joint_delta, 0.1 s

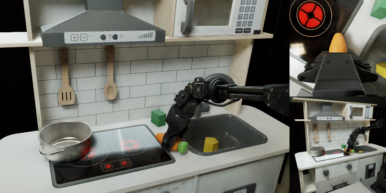R joints -1 1 18 9 56 -32, 331 14 80, 28 14 -95, 45 -89 0, 37. Camera -171 353 449, 82 -42 -39, -44 -90 4

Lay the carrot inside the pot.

R502500496506495502487
